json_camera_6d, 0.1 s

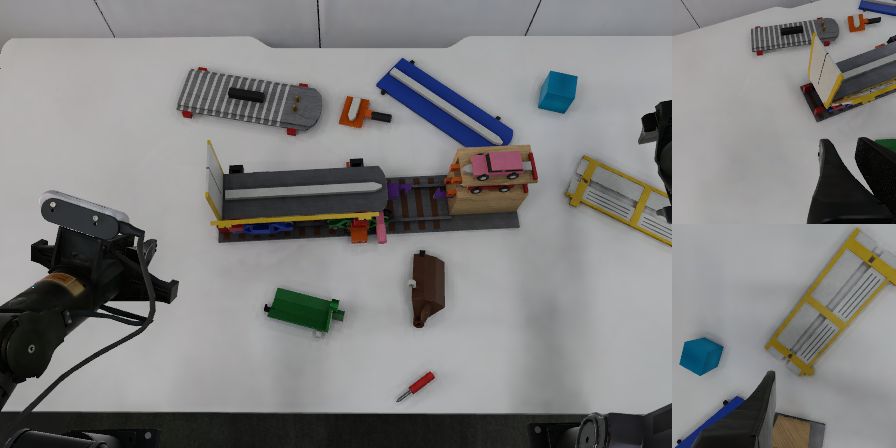R 460 -70 774, 15 13 98, 15 98 -15, 99. L -242 27 663, 18 -35 92, 96 28 -8, 22. Camera 845, -1 -38 -92
{"right": {"position": [0.460, -0.070, 0.774], "rotation": [0.977, -0.168, -0.132, 0.147, 0.977, -0.155], "gripper": 0.099}, "left": {"position": [-0.242, 0.027, 0.663], "rotation": [0.230, -0.894, -0.384, 0.956, 0.282, -0.083], "gripper": 0.022}}

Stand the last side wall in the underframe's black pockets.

{"right": {"position": [0.508, -0.054, 0.811], "rotation": [0.975, 0.174, -0.137, -0.202, 0.953, -0.227], "gripper": 0.099}, "left": {"position": [-0.254, 0.025, 0.654], "rotation": [0.104, -0.880, -0.464, 0.984, 0.159, -0.080], "gripper": 0.022}}
